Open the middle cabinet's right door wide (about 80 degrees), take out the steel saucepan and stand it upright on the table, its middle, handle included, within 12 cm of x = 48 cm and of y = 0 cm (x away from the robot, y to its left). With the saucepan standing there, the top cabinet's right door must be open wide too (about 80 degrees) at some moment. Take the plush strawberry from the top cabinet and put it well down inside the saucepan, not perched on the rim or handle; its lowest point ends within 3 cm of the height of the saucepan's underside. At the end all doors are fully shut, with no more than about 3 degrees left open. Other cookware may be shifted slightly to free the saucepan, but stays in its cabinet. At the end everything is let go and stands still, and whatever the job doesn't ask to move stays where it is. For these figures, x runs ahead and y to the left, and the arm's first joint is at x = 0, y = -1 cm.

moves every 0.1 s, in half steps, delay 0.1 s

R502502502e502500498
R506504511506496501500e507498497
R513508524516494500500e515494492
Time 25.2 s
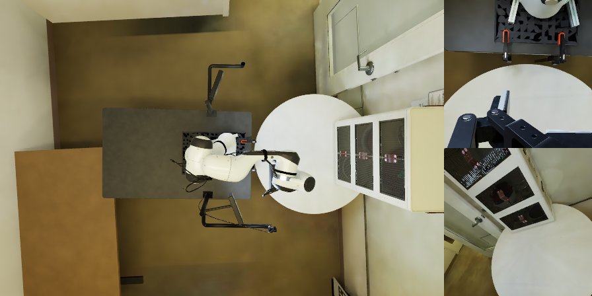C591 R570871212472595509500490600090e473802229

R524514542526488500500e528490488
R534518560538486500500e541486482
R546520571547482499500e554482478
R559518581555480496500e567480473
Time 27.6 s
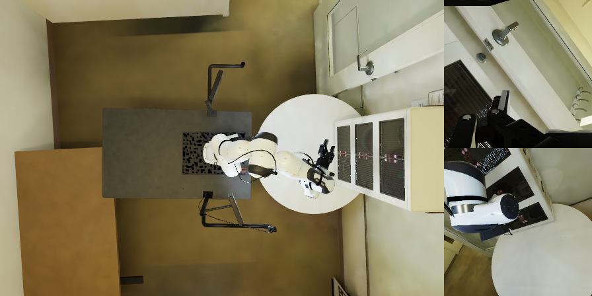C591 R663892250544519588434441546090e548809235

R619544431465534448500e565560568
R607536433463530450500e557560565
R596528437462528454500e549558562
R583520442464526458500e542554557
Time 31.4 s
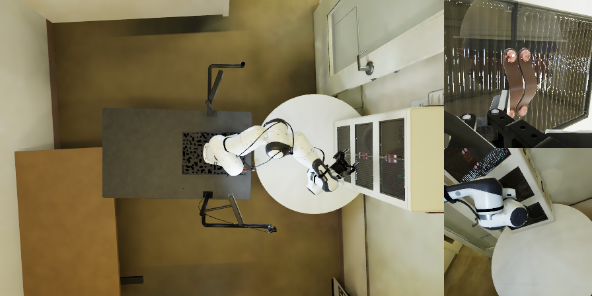C591 R701901232578510561438502579090e568832254

R527500498508498499500
R525500498508498499500
R521500497508498499500
R515502496508498499500
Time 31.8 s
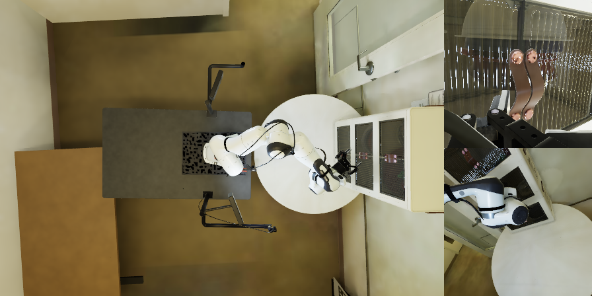C591 R704901232578509561438503579090e570834254

R511502496508498501500
R507500497508498501500
R505498497508498501500
R503498496508500501500
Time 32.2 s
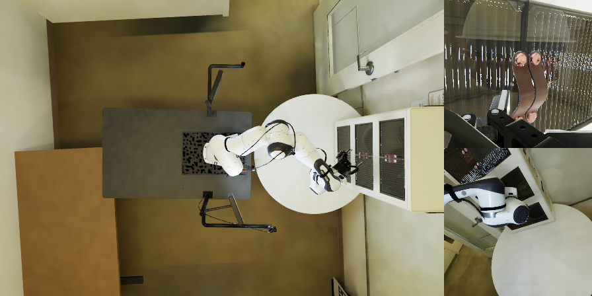C591 R705901232578509561438503579090e570835253

R503498496508500501500
R503498496508500501500
R503500496508498501500
R504500501506498501500
R506500503506498501500
R507500509506498501500
R506500513506500501500
R506500517506500501500
R503502519506500501500
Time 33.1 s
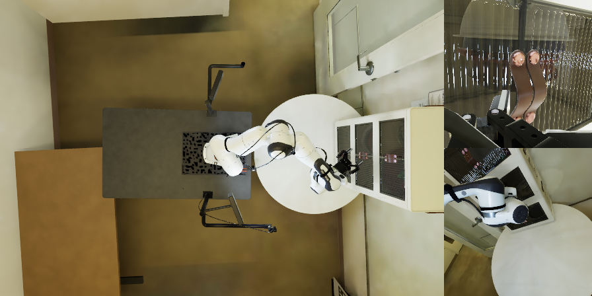C591 R705901233578508562438502578090e571835254

R502502512
R504500513
R506500513
R506500513
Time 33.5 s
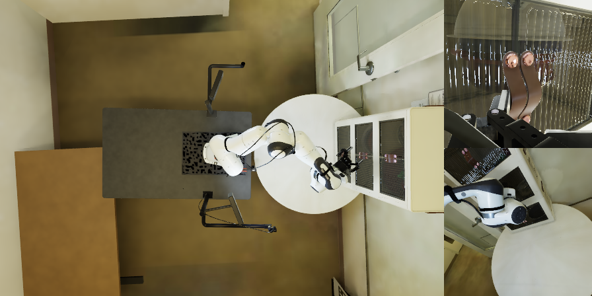C591 R706901235578508562437502578090e570835254

R504500513
R502500512
R502500512
R502500510
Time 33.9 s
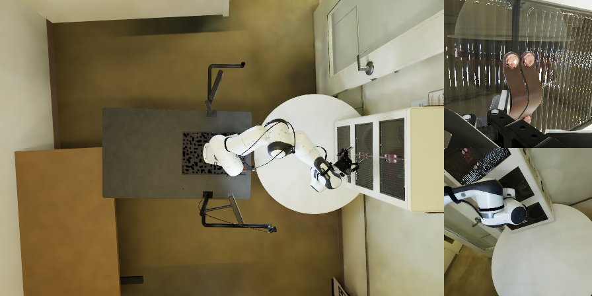C591 R706901235578508562438502579090e570835255

R502500510
R502500510
R502500510
R502500510
R501498510
R501498510
R499498510
R499498508
R500498516
R498496524
R490496525
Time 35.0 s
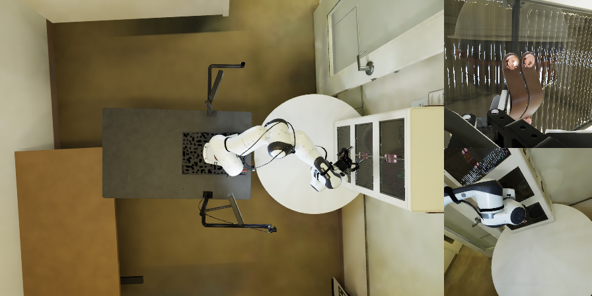C591 R707901236579507561439502579090e570835255

R480496525504494503500
R465496521504492503500
R449496519504490503500
R427496514504486503500
R410496509502484502500
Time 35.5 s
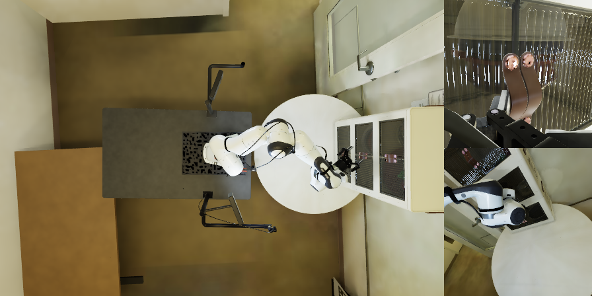C591 R706901236579507561438501579090e570835254

R398498503502482502500
R393498498500482500500
R413498501500486500500
R417498500500486500500
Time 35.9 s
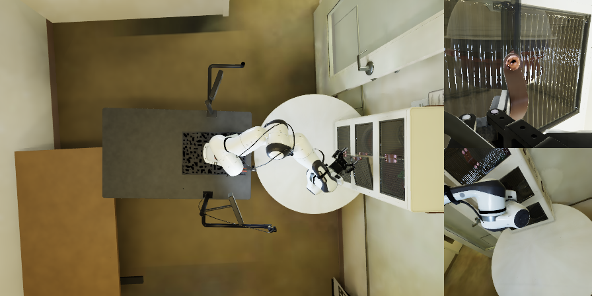C591 R697901234575507565434500575090e568832253

R421496499500486500500
R422496497500486500500
R433496500500488500500
R439496501502490500500
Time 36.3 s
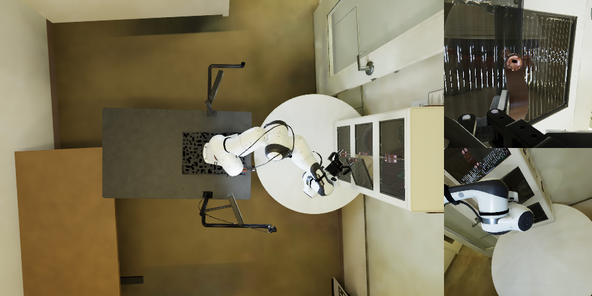C591 R691901231573507568432500573090e567830252

R443496500502490500500
R445496500502490500500
R446496498500492500500
R446496496500492500500
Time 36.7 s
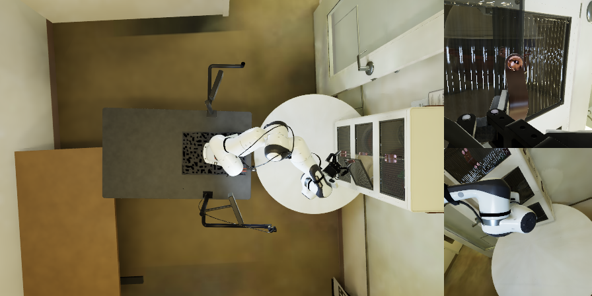C591 R688901230572507569431500573090e567829251

R448496496500492500500
R448496496502492500500
R454496499502492500500
R457496502502494500500
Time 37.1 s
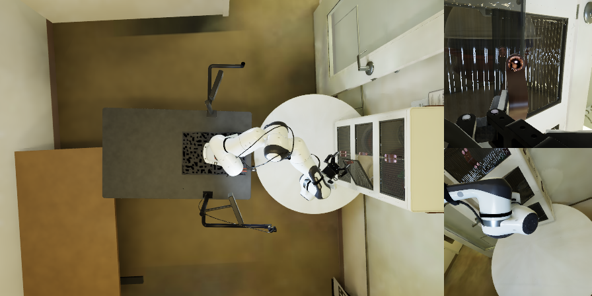C591 R686901228572508569431500572090e567828251

R461496504500494500500
R463496505500494500500
R463496505500494500500
R463496505500494500500
R463496505500494500500
R465496505500494500500
R465496505500494500500
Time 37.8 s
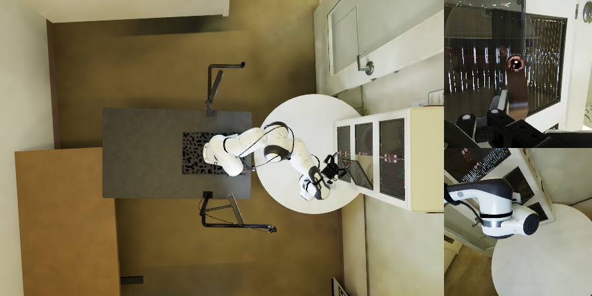C591 R685901228572508569431500572090e566828250

R467494507502494498500
R470494510502494498500
R474494512502494498500
R474494512502494498500
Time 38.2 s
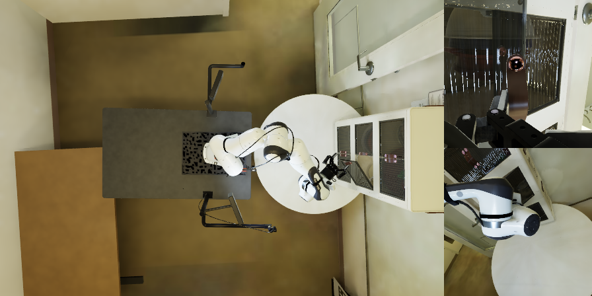C591 R684901227572508569431500572090e566827250

R474494512502494498500
R490496486502500500500
R504496460500508502500
R507498454499508504500
R521498455499522504500
R536496463497536506500
R546492474499546506500
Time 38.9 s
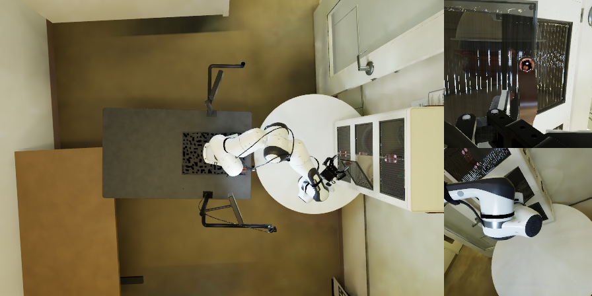C591 R685902223575510565435501576090e566827250

R546488487501550506500
R540488488501552506500
R533488481501552506500
R529488470501552510500
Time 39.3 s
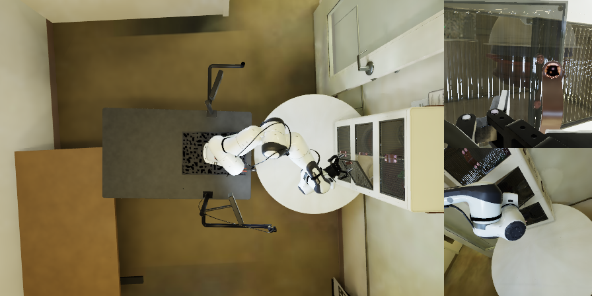C591 R694903222588514546453502588090e562825255

R526488461500552512500
R527484455500550514500
R531482454500550516500e485494518
R527480455501536510500e495498505
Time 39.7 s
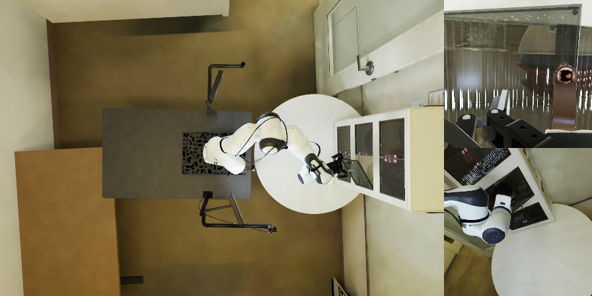C591 R698904219595521523476501597090e558824261

R520480459501522504500
R508490459504512501500
R499502455504508501500
R483504451504506503500
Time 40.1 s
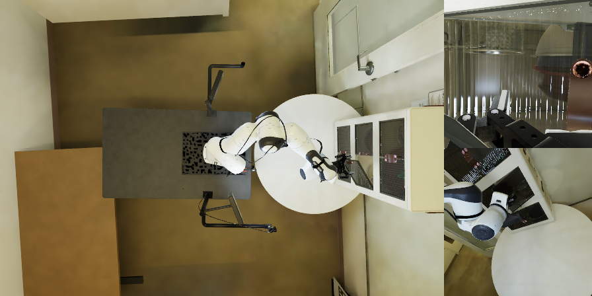C591 R700903216596525513486501599090e557824262

R467504451501502506500
R448504444501500508500
R430500427501498510500
R432494423503500508500e473454450
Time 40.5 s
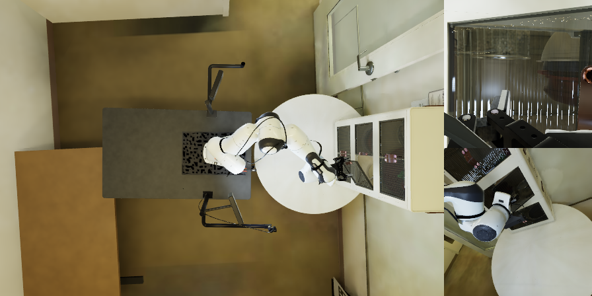C591 R697904212595528514485501599090e557822260

R429494409502500510500e474454444
R430494397501502510500
R440492402501502506500
R447488393502502502500
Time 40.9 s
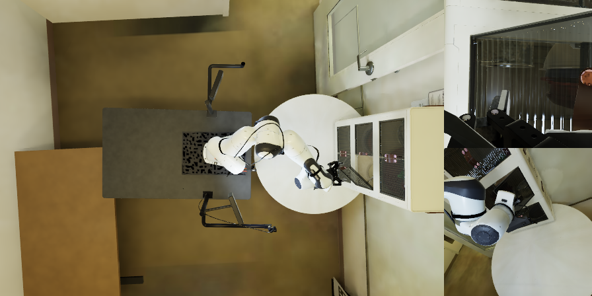C591 R688905204593534516483501598090e554817255

R452486388
R462484403504500499500
R467484408504496499500
R471486411504494499500
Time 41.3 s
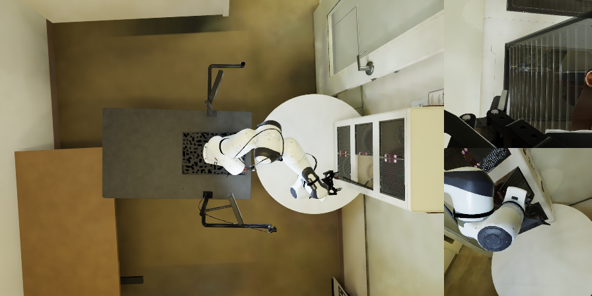C591 R682905190592535515483502599090e555816249

R477486424504496499500
R483488423
R491490424504496499500
R490482444
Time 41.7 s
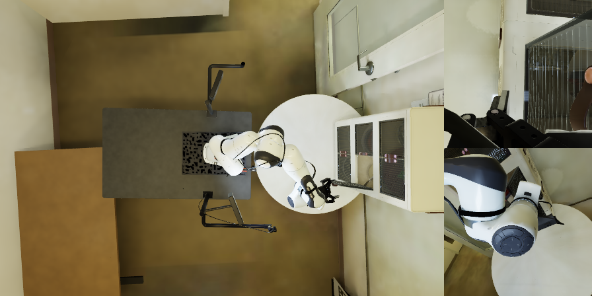C591 R678904179592534517481501598090e556816244

R486476459
R462478484
R437482503
R436484511
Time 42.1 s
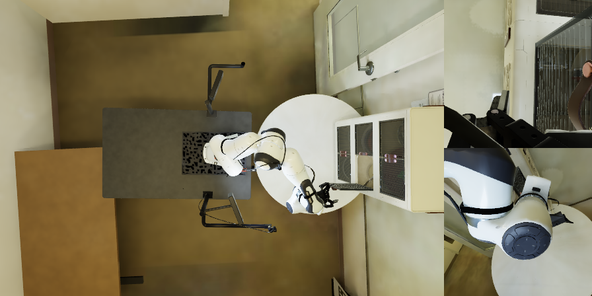C591 R675903174592535518480501598090e556815242

R423482529
R417480542502500498500
R418480547
R438482566502504502486
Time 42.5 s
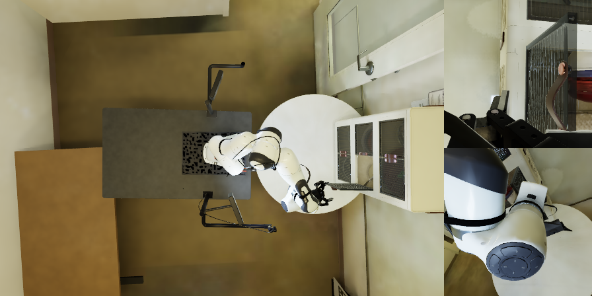C591 R666903177591536518480501598090e549810242

R456484580501506504486
R471486589501506506489
R488488593503508508487e417462472
R499490589503510508488e441476489
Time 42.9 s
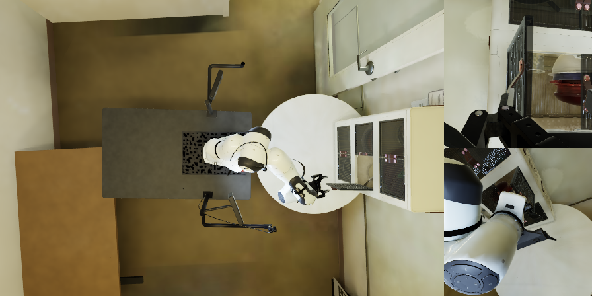C591 R661901190590540516482501598076e536803241

R504492567503512508488
R531490549501512506485
R556488531501512506490
R567482512500512502493
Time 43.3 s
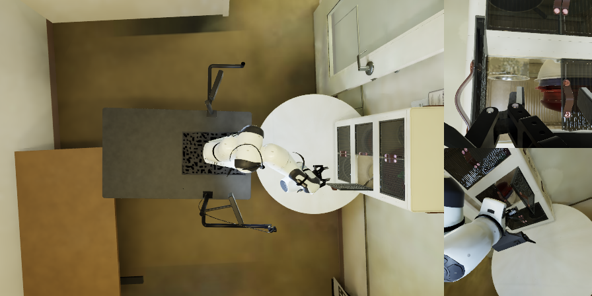C591 R662902204588545515484500599057e531801242

R583480498499512504490
R594484492497514504490
R600490491497514506492
R607494489495512507495
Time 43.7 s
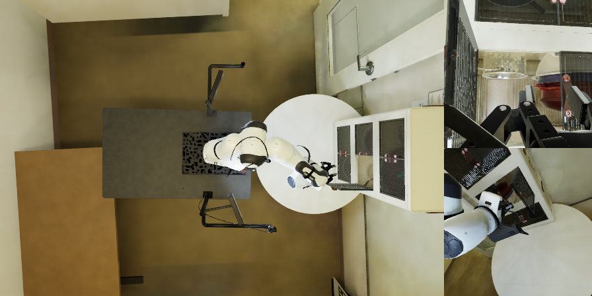C591 R673900208588546514486498599043e537805248

R609500488495512509495
R609502486495512509500
R612504480495510507500
R612504478495510507500
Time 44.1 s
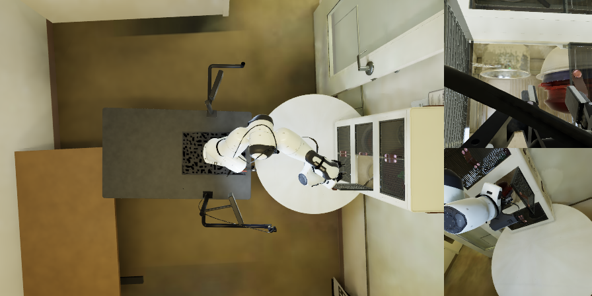C591 R687899210587549511488498599038e547813256

R607504475495510507500
R582504476495508505500
R572504478497508504500
R563504481497508504500
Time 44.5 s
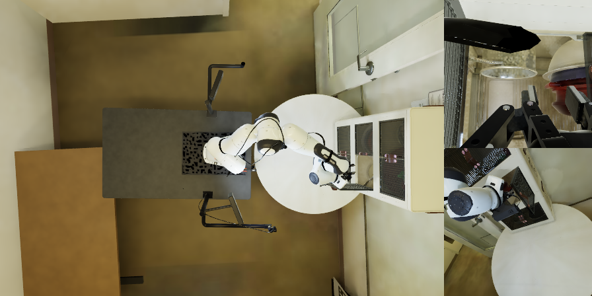C591 R699899210586551509490499600038e556821260

R559502482497506504500
R553502482497506504500
R547504483497506504500
R541504482497506504500
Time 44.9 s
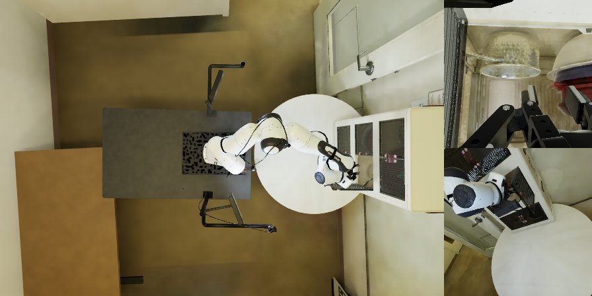C591 R706899209585552508491499600038e561826260

R537504483498506502500
R533504485498506502500
R532504487
R530504486
